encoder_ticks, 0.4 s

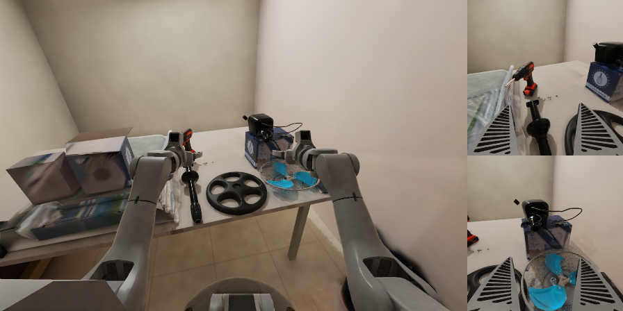R joints -67 -1 0 -103 1 -55 1, 523 -222 267, 91 2 -41, 3 -100 0, 119. L joints 67 1 0 -103 1 54 -1, 521 239 262, 91 1 -41, 0 -100 -2, 119. Base. Camera -236 27 691, 86 0 -50, 0 -100 0
1289,2039,2043,877,2056,1424,2060,119,2815,2057,2045,880,2060,2660,2037,119,0,0,2048

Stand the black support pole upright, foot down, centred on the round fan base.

1289,2039,2043,877,2056,1423,2060,119,2815,2057,2045,880,2060,2660,2037,119,14,-1,2040
